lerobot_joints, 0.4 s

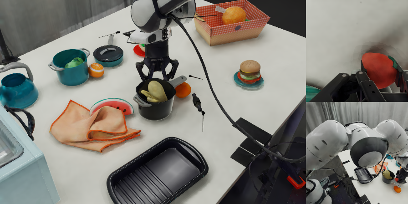R joints -36 56 18 -79 -8 120 -148, 621 -227 24, -17 20 -96, -77 -64 0, 41. Camera 200 434 680, 41 -61 -68, -83 -55 0
{"j1.pos": -35.8, "j2.pos": 55.7, "j3.pos": 17.9, "j4.pos": -79.2, "j5.pos": -8.4, "j6.pos": 119.9, "j7.pos": -148.0, "grip.pos": 46}

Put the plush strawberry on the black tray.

{"j1.pos": -36.1, "j2.pos": 53.8, "j3.pos": 18.3, "j4.pos": -78.0, "j5.pos": -8.0, "j6.pos": 116.8, "j7.pos": -148.2, "grip.pos": 1}
